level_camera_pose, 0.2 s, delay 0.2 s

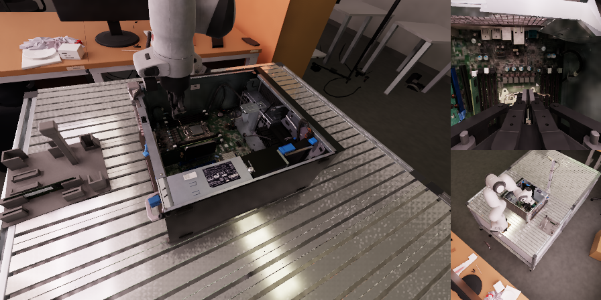R -102 393 474, -6 99 10, -43 -11 90, 1. Camera 585, 9 75 65, 99 -12 0
R474598369494599510457489590001

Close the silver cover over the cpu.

R466599372485594531460465585000
